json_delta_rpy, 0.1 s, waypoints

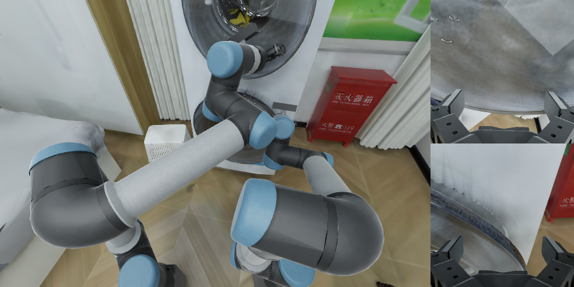R 568 -331 642, 78 -30 -55, -36 -93 0, 85. L 522 -211 948, 72 -60 -35, -32 -74 60, 85. Camera -110 -4 1231, 68 -2 -73, -6 -100 -3

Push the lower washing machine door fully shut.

{"right": {"position": {"x": 16.0, "y": -8.8, "z": 0.8}, "rotation": {"roll": -0.2, "pitch": -1.0, "yaw": 0.0}}, "left": {"position": {"x": 18.4, "y": -13.4, "z": 0.6}, "rotation": {"roll": -0.5, "pitch": 0.2, "yaw": -0.3}}}
